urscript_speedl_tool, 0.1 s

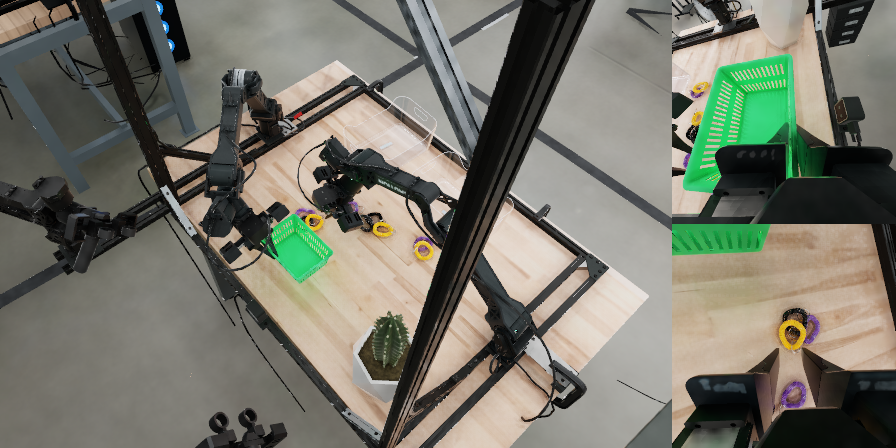R -31 1145 819, -44 90 4, -44 -26 86, 25. L -159 1093 656, 54 75 -37, -74 21 -64, 5. Camera 1223, 0 83 56, 100 0 0

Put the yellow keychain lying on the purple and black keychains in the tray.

speedl(in_tool([0.005, 0.003, 0.020, 0.01, 0.03, -0.11]), a=5) # right
rq_move(178) # right
speedl(in_tool([0.000, 0.008, -0.007, 0.03, -0.03, -0.02]), a=5) # left
rq_move(255) # left
